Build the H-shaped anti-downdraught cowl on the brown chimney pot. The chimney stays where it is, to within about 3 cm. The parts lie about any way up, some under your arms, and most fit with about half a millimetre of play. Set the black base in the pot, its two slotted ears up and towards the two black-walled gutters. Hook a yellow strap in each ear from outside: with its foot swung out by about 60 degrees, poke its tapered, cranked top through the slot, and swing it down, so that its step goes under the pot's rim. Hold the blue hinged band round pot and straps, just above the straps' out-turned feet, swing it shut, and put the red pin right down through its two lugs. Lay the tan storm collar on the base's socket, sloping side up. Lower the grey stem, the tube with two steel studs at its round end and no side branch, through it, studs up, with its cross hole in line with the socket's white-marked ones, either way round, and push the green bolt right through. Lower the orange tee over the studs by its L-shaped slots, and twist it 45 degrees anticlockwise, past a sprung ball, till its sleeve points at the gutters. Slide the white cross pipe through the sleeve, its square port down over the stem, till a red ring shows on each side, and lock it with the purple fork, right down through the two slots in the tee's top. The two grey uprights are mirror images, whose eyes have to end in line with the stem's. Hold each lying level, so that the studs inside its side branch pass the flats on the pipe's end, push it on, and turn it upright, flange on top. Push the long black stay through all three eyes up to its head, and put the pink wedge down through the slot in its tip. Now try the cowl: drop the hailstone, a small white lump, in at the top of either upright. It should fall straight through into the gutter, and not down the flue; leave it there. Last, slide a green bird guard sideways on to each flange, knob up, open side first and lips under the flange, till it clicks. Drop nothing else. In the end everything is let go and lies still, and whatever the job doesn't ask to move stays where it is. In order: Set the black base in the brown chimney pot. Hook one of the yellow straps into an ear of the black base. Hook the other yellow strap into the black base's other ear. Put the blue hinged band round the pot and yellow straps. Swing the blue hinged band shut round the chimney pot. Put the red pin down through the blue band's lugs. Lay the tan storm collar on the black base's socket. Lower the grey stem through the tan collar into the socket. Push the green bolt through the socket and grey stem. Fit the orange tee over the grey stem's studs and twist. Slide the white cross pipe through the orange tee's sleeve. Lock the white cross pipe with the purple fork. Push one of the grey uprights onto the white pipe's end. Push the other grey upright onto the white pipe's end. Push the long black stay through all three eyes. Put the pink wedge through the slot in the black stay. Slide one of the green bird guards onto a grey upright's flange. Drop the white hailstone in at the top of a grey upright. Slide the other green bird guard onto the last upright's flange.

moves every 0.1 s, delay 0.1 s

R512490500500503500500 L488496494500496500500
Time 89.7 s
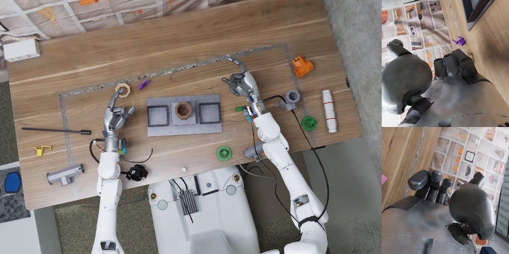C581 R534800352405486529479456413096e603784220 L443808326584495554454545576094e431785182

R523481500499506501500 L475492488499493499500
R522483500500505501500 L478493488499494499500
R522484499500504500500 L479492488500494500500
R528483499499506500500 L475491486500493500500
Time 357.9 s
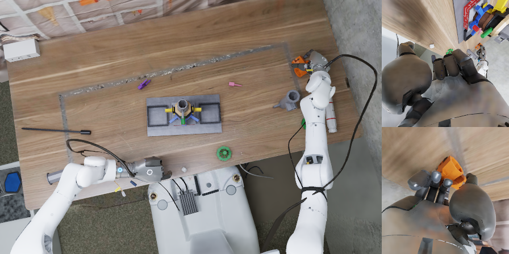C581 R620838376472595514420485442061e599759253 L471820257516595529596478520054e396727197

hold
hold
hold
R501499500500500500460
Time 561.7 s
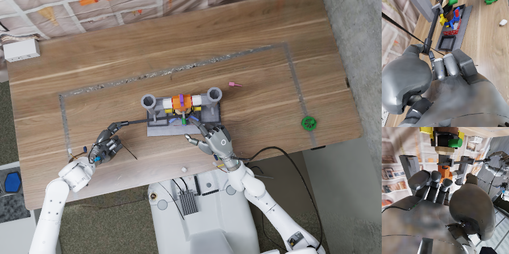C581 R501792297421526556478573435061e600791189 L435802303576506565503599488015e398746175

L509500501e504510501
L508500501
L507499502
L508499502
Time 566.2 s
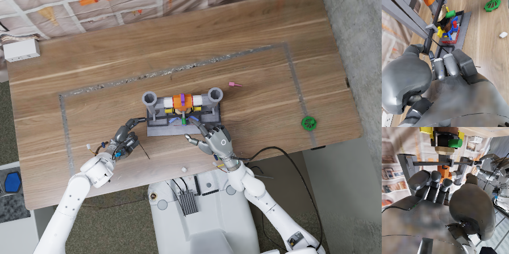C581 R501792297421526556478573435061e600791189 L452799305576509564498599488015e398747181

L505502501
L506502501e499497502
L505501500e499496502
L502500499
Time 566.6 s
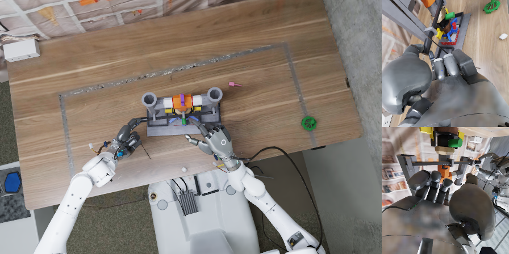C581 R501792297421526556478573435061e600791189 L453800306576509564499599488015e399747182

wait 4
L503501500500500499490
L506501501
L508501501
L508501501
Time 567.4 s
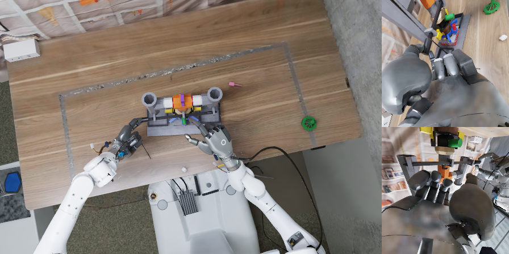C581 R501792297421526556478573435061e600791189 L455800306576508564499599488015e399747182

L507501501
L507501501e499496503
L506501501e498495503
L505501501
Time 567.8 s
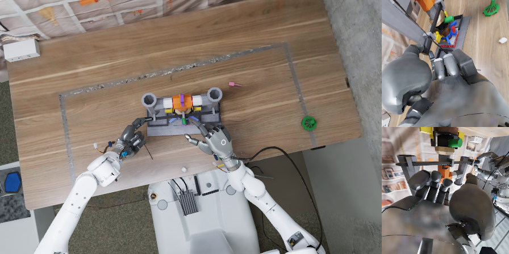C581 R501792297421526556478573435061e600791189 L457800306576508564500599488015e399748183

L505501501
L506500501500500499490
L506500501
L506501501
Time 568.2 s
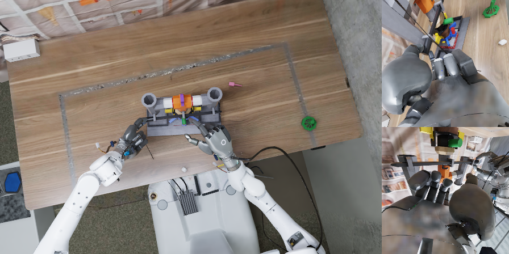C581 R501792297421526556478573435061e600791189 L459800306576508564500599488015e399747184

L505501500e499496502
L500500500
L500500500
hold
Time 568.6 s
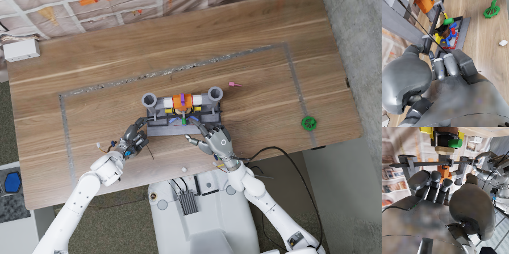C581 R501792297421526556478573435061e600791189 L460800307576508564500599488015e399747185

hold
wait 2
L501500500500499500514
L501501500
L501502500500500500505
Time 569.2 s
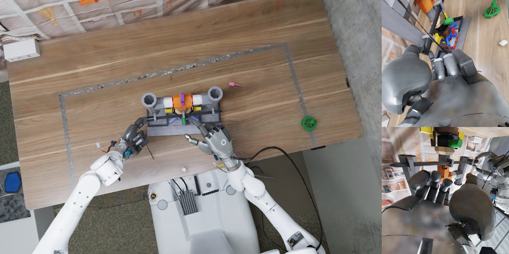C581 R501792297421526556478573435061e600791189 L460800307576508564500599488019e399746185

L500504499
L499504499500500501506
L498504499500500501508
L499503499500500500510e498495501
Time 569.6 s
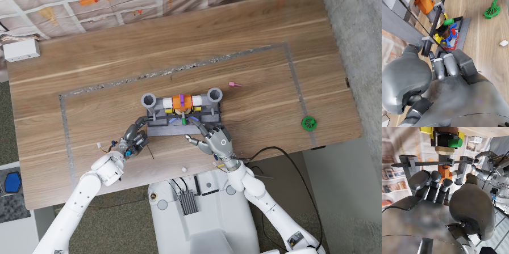C581 R501792297421526556478573435061e600791189 L460801307576507564500599488024e399747185

L499503499499500500508e498495501
L497503499499499501505
L498503499
L498503499
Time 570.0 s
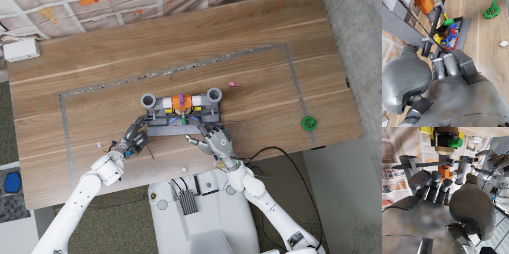C581 R501792297421526556478573435061e600791189 L460801307576507564501599488032e398746185

L498503498
L498503499
L498503499
L498503499
L498503499
L498503499
L498502499
hold
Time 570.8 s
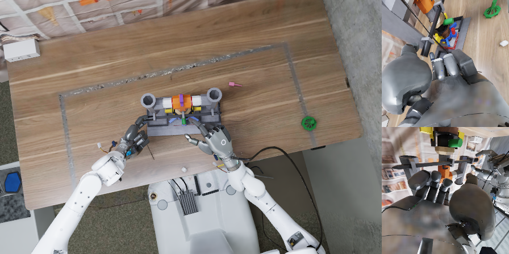C581 R501792297421526556478573435061e601791189 L460801307576507565500599488032e398745185

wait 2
R514503499 L489497493
R529507498 L480493487
R525507499 L484494491
R525508499 L496489493500504501500
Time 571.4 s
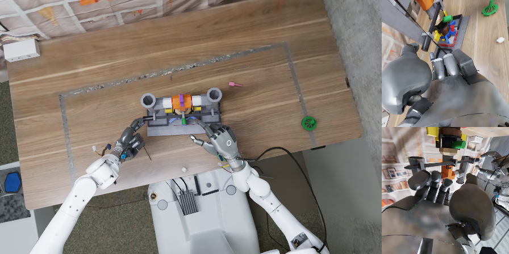C581 R507793296421525556478573436061e604790188 L455800304576508565500599488032e397742182

R530508498499500499500 L504483491499508501500
R538512500 L502476492500508501500
R538513504496501496500 L510475496501510502500
R536515508492502494500e517489489 L520477499501512502500
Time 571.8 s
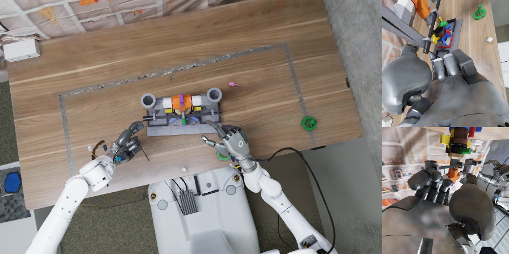C581 R518797296421527556478572434061e611787186 L456795300582510557497599486032e395737181

R535513509492502494500e516489489 L526477501502513502500
R534513512491503493500 L526478502503513502500
R533514516490503491500 L526481503504514502500
R528511514491503492500 L523484503503512501500
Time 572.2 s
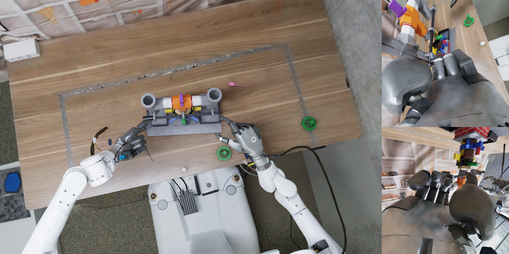C581 R531803300426542553483564426061e617782183 L466787299590512541492599490032e396738187

R527511515491503493500 L521485501504512501500
R528513517489503492500 L520485499506513501500
R526511516490502492500 L518487499506512501500
R523510519490502492500 L517487498506512501500
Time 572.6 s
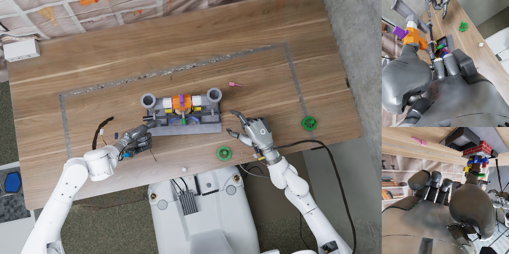C581 R542809307433557548486554417061e623778183 L475782299596512525488599498032e398739193

R522513522489503491500 L518486497508513501500e502496510
R517508520492503493500 L515487498506510501500e501496508
R513507523492503493500 L513489496507510501500
R512511528489503492500 L513490495510512502500
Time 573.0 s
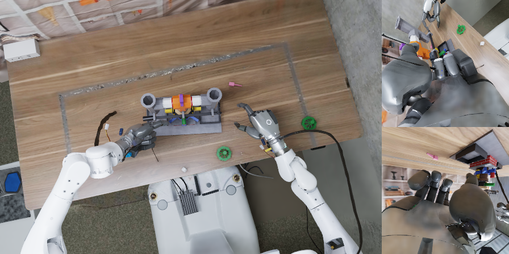C581 R550815314442570541488542410061e626775187 L480778298599512511487599509033e399739196

R510507525492502494500 L510491495507510501500
R505506527492502494500 L511490494507510501500
R504513531489502492500 L509490495510511502500
R502508530491502493500 L509490495509509501500
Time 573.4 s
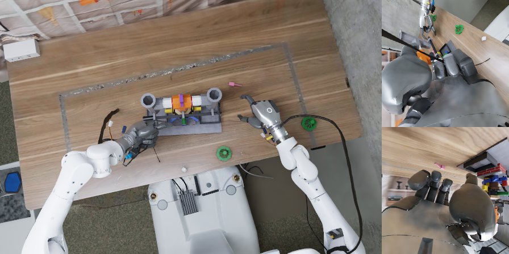C581 R554820323451581531489530405061e626775195 L483775296599515498486596523033e399739197

R499506531492502493471 L509492494508508501500
R496510533490502493471 L507493494509509502500
R495508534491502493490 L506492494509508501500
R495506533492502494496 L505493495509508501500
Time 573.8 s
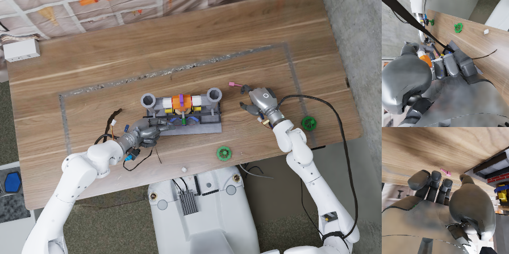C581 R554825335461590520488517402029e622776209 L486772294597519488487592537033e399739196

R494507529493502494495 L504495495508507502500
R495506526494502495500 L504495495507506501500
R494504521495501496500 L503496496506505501500
R496502515496501498500 L502497497504503501500
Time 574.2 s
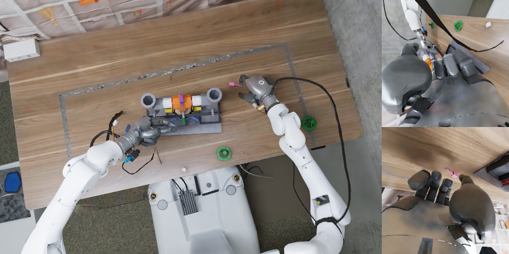C581 R553829345469594512486508401026e616775222 L487771293596523481489587548033e398739194

R496502512497501498500 L502497497503502501500
R497503510497501498500 L502498498503502500500
R497503509497501498500 L501498499503502500500
R498502509 L501498498502502500500
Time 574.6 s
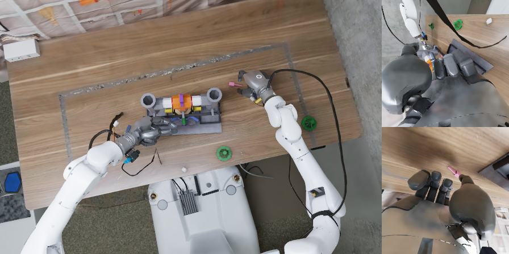C581 R553830349472596507485503401026e612775228 L488770292595525480489584552033e398738193

R498502508498500499500 L501498498502502501500
R498502507497500498500 L501499498502502501500
R497501507 L501498498502502500500
R497500505 L501498499
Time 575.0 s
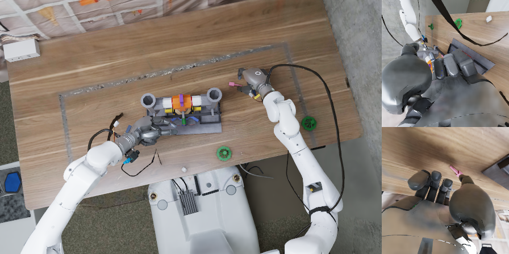C581 R553831352474596504485500401026e610774232 L488769292594526478490583555033e397738192

R498501502
hold
hold
hold
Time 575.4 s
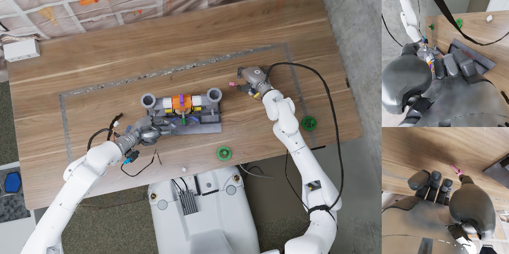C581 R552831353474597504485500401026e609773233 L488769292594526478490583556033e397738192

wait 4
R499509500
R498517501
R498515499
R498513499
R498511501
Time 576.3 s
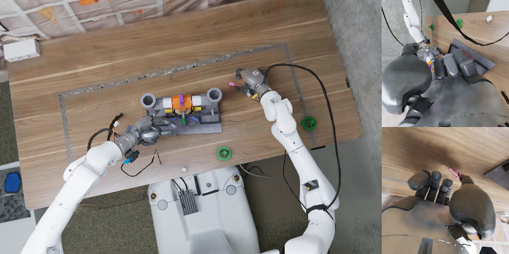C581 R551836353474597504485500401026e607774233 L488769292594526478490583556033e397738192

R499512500
R499510499
R499508500
R499508500
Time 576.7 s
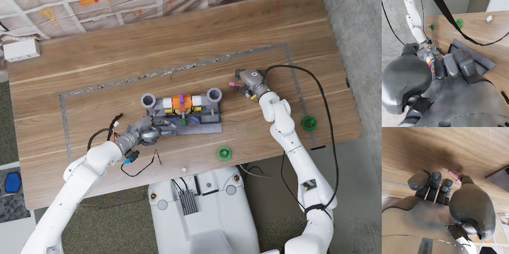C581 R551840353474597504485500401026e606775234 L488769292594526478490583556033e397738192

R499506500
R499506500499501500492
R499506500500501500492
R499505500
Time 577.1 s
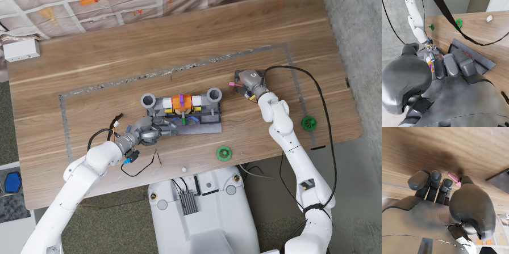C581 R550842353474597504484500401020e605775234 L488769292594526478490583556033e397738192

R500503499
R500502499
R500502499
R501502498
R501502498
R501502498
R501502498
R501502499
R501502499
R501502499
R501502499
R501502499
R501502499
R501502499
R501502499499500500482
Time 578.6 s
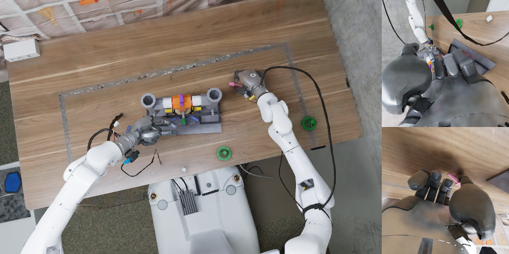C581 R550843354474596505484501401018e604776234 L488769292594526478490583556033e397738192

R501502499499500500482
hold
hold
hold
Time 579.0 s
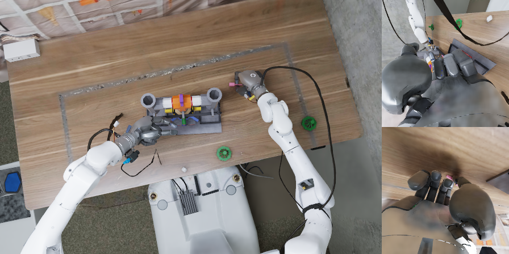C581 R550843353474596504484500401000e605776234 L488769292594526478490583556033e397738192

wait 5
R500489500
R500478500
R499471502
R499470504
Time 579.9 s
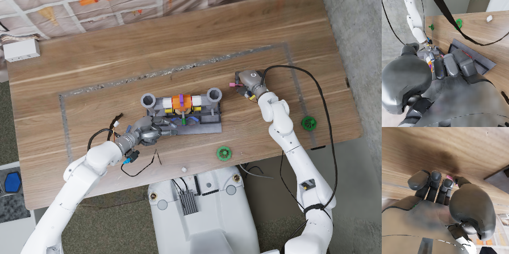C581 R550839353475597503484499401000e606775234 L488769292594526478490583556033e397738192

R500481503
R500490503
R500496502
R499496502
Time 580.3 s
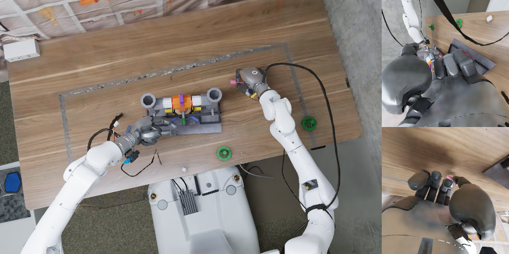C581 R550834353474597503484499401000e607774234 L488769292594526478490583556033e397738192

R499496502
R500497501
R500497501
R500497501
R500497502
R500498502
R500498502
R500497501
R499497501
R499497502
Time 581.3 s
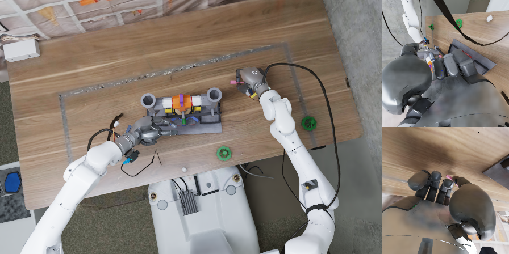C581 R550834353474597503484499401000e607774234 L488769292594526478490583556033e397738192

R500498502
R500498501
R499497501
R499497501
R499497502
R500497502
R500498501
R500498501
R500498501
R500498501
R500498501
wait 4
R498492491500500505500 L501499498505503502500
R497484481501500509500 L501497497509506503500
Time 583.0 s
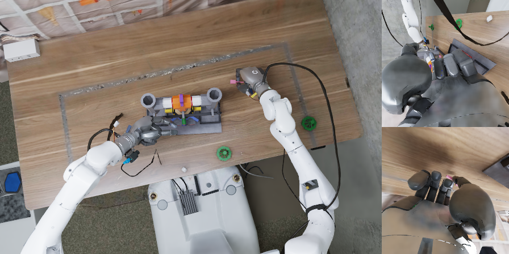C581 R550833353473596504484499401000e608774232 L488769292594527477490582557033e397738192

R499481475501501511500 L501496493512508503500
R499481473501501512500 L501496492514509504500
R499481472501501512500 L502497491515510505500
R499481472500501512500 L503496492515510504500
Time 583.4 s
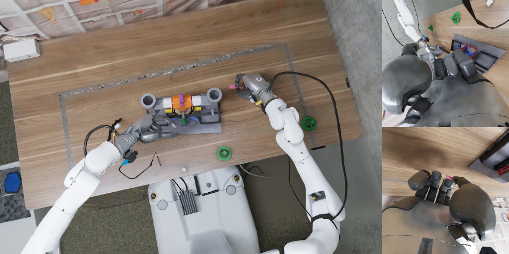C581 R548825344458590506483498401000e614777223 L488766290589537473493568573033e396737188

R499481472500501512500 L503497492515509504500
R500480473501501512500 L502498492516509505500
R499480473501501512500 L503498492516509505500e500507490
R498481473500501512500 L503497492515508504500e501509491
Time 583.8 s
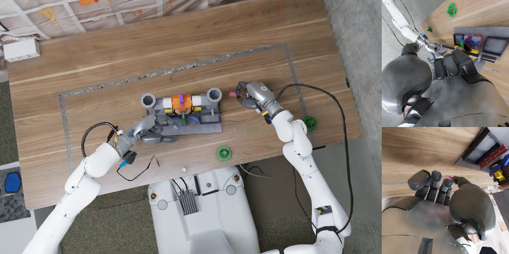C581 R547816333443582507483496402000e618779211 L489765288582550472500549587033e396736185

R497480472501501513500 L504496493516507504500
R497480472501501514500 L503496494516508505500
R497482473500501514500 L504497494516508505500
R497483474500501514500 L504498494516507505500
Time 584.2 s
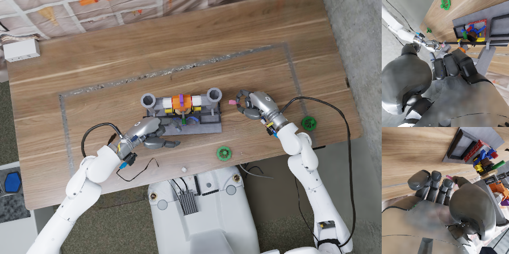C581 R545807323429569508483494402000e619781199 L491763285574562476508528596033e396738182

R496483476501501514500 L505499494516507505500
R496484476501501514500 L505499494516507505500e503511496
R495485478500502514500 L506499495516507505500e504513497
R494487479500502514500 L507499495516507505500
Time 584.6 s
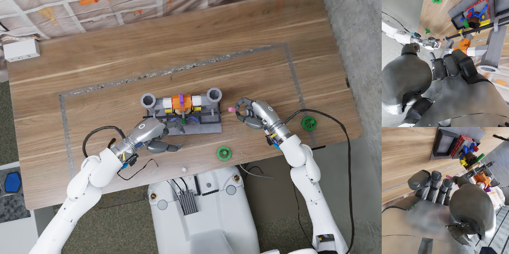C581 R543800314416554510483492402000e617783188 L494763282567573484518505598033e396740181

R493488480500501514500 L509499495517507505500
R493489481500501514500e492503479 L510500494516507505500
R493490484501501515500 L512502494516507505500
R492491484501501515500 L512502495516506506500e505514502
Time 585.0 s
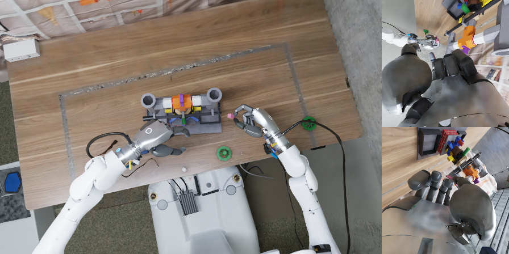C581 R540794307408536512484490402000e614784179 L497762280559581497528483594033e397744181

R491495485500501514500 L514503494515507506500e506515503
R490495486499501514500 L515502494516507506500
R490495488500501515500 L516503495516507506500
R489495488500501515500 L518504495515507507500
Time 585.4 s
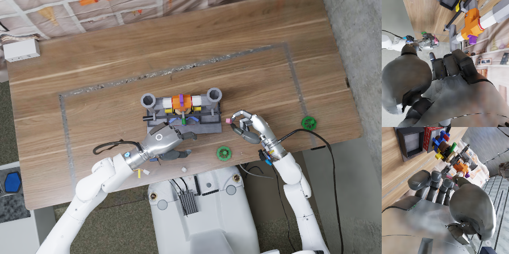C581 R537790301402517513484488402000e608786174 L503764278551585511540465585033e399749183

R489496489500500514500 L519504495515507507500
R489496488500500514500 L520504496516508507500
R489496489500501515500 L520505496515508507500
R488495489500501515500 L520505497515508507500
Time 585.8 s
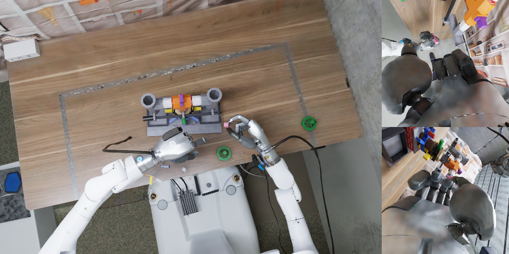C581 R533787297401497514486487402000e602788171 L510767277543587526552453571033e401753186

R489496490500500513500 L520505499515507508500
R491496492500500511500 L521505499515507509500
R494498495500500506500 L520505499514508509500
R496500498 L520505500514508509500
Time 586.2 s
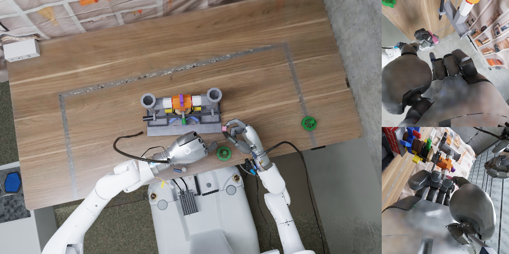C581 R530785294403481515488485402000e596790169 L517770277535584541565447554033e405756192

R498500500 L517504503514508510500
R498500500 L517503503513508510500
R498500500 L514502504513508511500
L512503504513508511500
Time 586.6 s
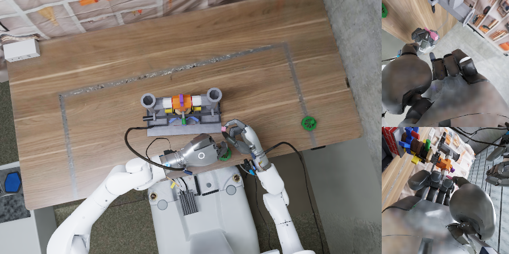C581 R530785293403480515488485402000e595790169 L524772278528579555578448535033e409758200

L510501505513507511500
L510501506512507512500
L509499506512508513500
L507499506511508512500
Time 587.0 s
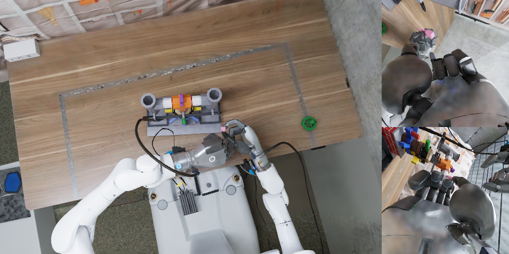C581 R530785293403480515488485402000e595790169 L528773280521572566589458517033e412756208

L503499504507505508500
L503499504507504509500
L503500506509506512500
L503498504506505508500
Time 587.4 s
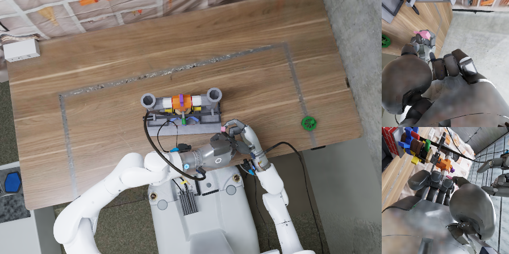C581 R530785293403480515488485402000e595790169 L529773282517566573595470505033e414753215

L498499503504503507500
L494501503504502508500
L496499502503502506500
L498499501e498493503
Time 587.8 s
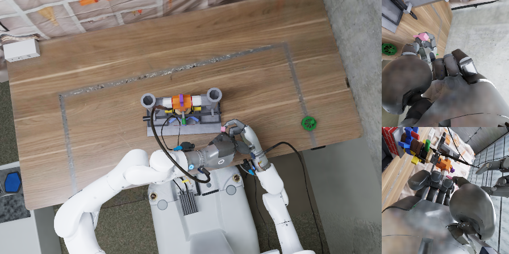C581 R530785293403480515488485402000e595790169 L529772283513563577598480499033e416749220

hold
hold
hold
hold
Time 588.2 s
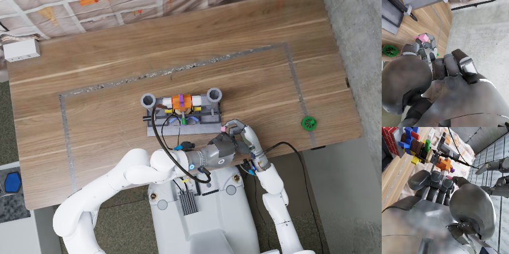C581 R530785293403480515488485402000e595790169 L528772284513562577598482498033e416747221

hold
L502504505501503503500
L503509511502506507500
L503511515502507509500
L503510514502506507500
L502508511501504505500
